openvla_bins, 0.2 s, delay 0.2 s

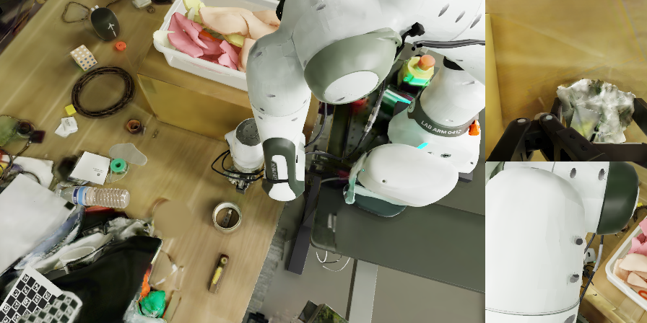R 11 51 1080, -2 36 93, -30 89 -35, 71. Camera 1033, 0 -39 -92

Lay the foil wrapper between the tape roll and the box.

129 128 128 128 128 128 95
